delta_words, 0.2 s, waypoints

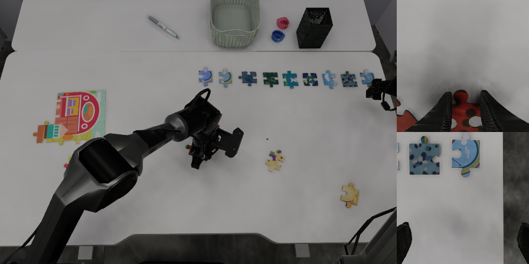R 543 782 492, 0 93 37, 100 0 0, 99. L 34 851 336, 6 100 -1, -35 1 -94, 24. Camera 863, 2 91 42, 100 -2 0

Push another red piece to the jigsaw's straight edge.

R right 0 open 1 L left 25 down 4 tipnear 1 cw 6 tipleft 1 open 1
